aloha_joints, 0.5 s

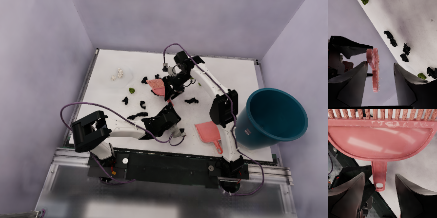R joints 33 132 126 -73 -37 -2, 328 22 137, -20 59 -78, 55 -59 -59, 47. L joints -65 88 41 10 -33 88, 277 23 121, 78 -35 -51, -29 53 -80, 42. Camera -161 19 947, 46 3 -89, 8 -100 1
[-1.131, 1.539, 0.707, 0.172, -0.583, 1.532, 0.50, 0.573, 2.309, 2.202, -1.282, -0.649, -0.039, 0.56]

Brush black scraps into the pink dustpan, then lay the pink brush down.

[-1.077, 1.591, 0.736, 0.247, -0.512, 1.596, 0.50, 0.576, 2.321, 2.211, -1.284, -0.651, -0.045, 0.03]
